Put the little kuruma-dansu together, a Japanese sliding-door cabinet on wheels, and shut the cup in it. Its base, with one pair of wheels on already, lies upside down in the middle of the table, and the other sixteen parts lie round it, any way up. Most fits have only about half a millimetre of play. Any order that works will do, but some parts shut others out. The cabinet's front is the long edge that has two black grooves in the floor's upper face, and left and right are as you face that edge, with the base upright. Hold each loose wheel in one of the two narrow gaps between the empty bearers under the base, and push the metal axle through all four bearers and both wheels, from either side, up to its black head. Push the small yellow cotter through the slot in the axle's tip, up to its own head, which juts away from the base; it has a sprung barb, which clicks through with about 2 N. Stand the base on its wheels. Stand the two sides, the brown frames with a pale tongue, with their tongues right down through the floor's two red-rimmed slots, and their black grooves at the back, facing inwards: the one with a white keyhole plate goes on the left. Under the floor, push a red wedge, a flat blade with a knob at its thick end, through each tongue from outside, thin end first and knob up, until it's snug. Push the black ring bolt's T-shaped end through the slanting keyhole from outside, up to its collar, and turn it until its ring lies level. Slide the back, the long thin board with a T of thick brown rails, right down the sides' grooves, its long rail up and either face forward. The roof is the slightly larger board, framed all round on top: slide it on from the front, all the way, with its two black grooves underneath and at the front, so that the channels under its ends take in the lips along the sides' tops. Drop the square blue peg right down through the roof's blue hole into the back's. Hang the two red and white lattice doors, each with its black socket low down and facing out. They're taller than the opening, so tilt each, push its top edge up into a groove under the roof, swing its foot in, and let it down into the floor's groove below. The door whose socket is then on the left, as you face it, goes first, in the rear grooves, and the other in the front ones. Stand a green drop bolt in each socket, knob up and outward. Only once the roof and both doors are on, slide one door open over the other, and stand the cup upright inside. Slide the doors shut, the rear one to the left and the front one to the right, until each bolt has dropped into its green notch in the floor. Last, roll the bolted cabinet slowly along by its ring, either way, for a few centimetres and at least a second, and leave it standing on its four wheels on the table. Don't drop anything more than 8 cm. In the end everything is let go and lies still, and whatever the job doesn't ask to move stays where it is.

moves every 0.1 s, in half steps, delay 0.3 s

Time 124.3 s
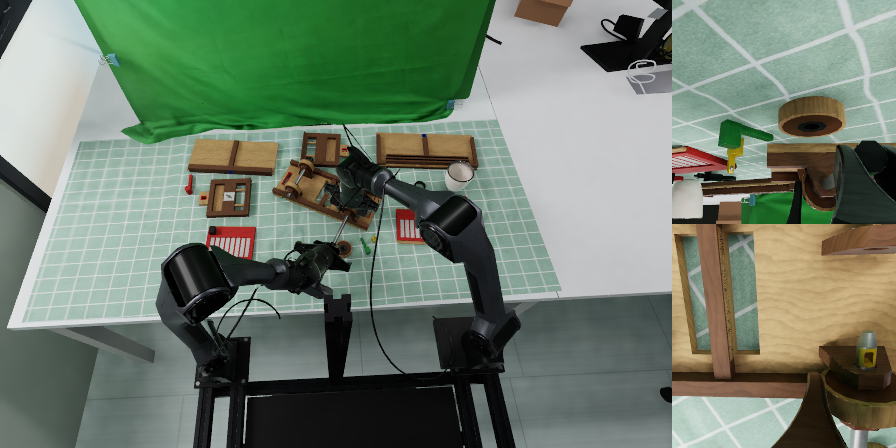C561 R514726383500599511591505458048 L501727357527573563409498541016

L509498517502500502490
L509498519
L509498519502502502490
L511498519502500502490
L510498521500500502490
